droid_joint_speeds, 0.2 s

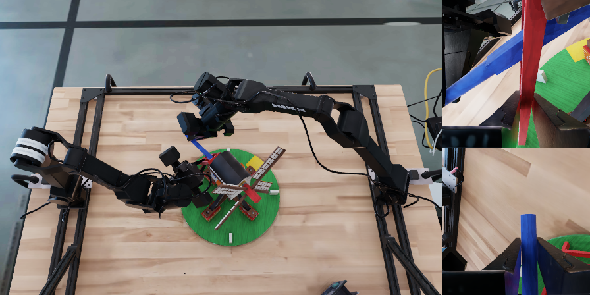R joints -21 136 121 -40 -26 54, 144 110 118, -22 64 -74, 30 -67 -68, 12. L joints -10 98 39 20 -54 -7, 71 83 101, 72 -59 -38, -70 -57 -43, 9. Camera -297 26 1022, 41 0 -91, -1 -100 -1

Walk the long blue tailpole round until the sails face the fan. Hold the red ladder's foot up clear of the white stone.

[0.00, 0.00, 0.00, 0.00, 0.00, 0.00, 0.68, 0.00, 0.00, 0.00, -0.01, 0.00, -0.01, 0.73]
